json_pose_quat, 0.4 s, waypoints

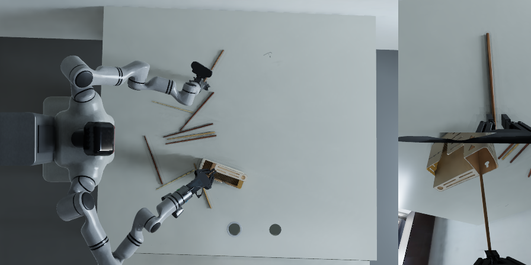R 479 -131 366, 74 50 -45, -58 81 -4, 4. L 456 269 32, 23 26 -94, 85 -52 7, 18. Camera 363 2 1999, 4 1 -100, 100 0 4
{"right": {"position": [0.479, -0.131, 0.366], "rotation": [0.502, -0.270, 0.809, 0.142], "gripper": 0.004}, "left": {"position": [0.456, 0.269, 0.032], "rotation": [0.054, -0.854, -0.489, -0.168], "gripper": 0.018}}

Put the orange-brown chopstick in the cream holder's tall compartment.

{"right": {"position": [0.477, -0.137, 0.299], "rotation": [0.501, -0.268, 0.810, 0.143], "gripper": 0.000}, "left": {"position": [0.457, 0.267, 0.016], "rotation": [0.054, -0.857, -0.485, -0.168]}}
